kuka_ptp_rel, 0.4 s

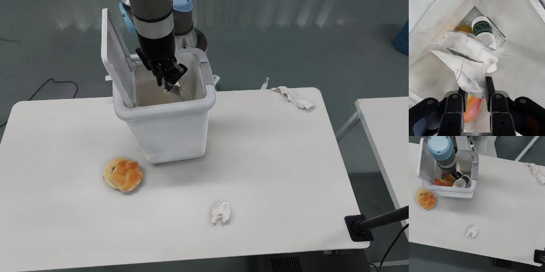R joints 131 -86 -96 -88 90 233, 438 206 325, 0 0 -100, 19 98 0, 23. Camera 797 476 864, -43 -19 -88, -42 91 1

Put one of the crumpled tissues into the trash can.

PTP_REL {A1 0.09, A2 -1.13, A3 -11.03, A4 12.15, A5 0.00, A6 0.09}
GRIP(0.0)
